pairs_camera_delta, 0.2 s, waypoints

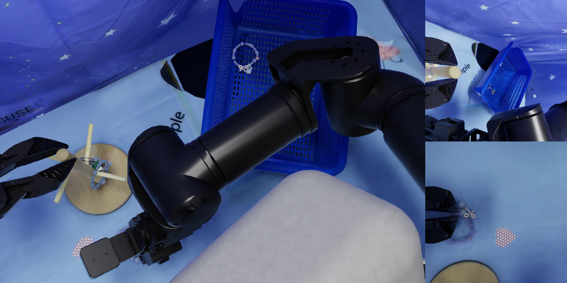R -137 200 955, -31 34 89, -45 -88 18, 5. L -218 21 755, 65 -31 69, 56 81 -16, 19. Camera 1012, 0 -20 -98

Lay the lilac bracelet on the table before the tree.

R: position x=-1 y=+3 z=+9 rotation rx=+0.1 ry=+0.1 rz=-0.2 grip=-5 | L: position x=+0 y=+0 z=+0 grip=-19
